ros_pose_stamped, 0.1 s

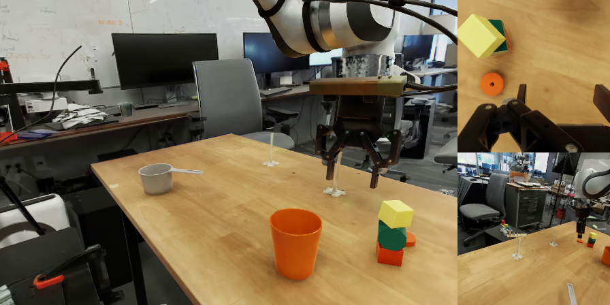R 638 -54 92, -24 -10 -97, -32 95 -2, 75. Camera 194 -352 313, 50 81 -30, 84 -54 -5
pose: {position: {x: 0.6383, y: -0.0542, z: 0.0919}, orientation: {x: 0.160, y: -0.979, z: 0.031, w: 0.126}}
gripper: {position: 0.0748}

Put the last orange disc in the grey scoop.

pose: {position: {x: 0.6556, y: -0.0812, z: 0.0736}, orientation: {x: 0.136, y: -0.981, z: 0.017, w: 0.140}}
gripper: {position: 0.0742}
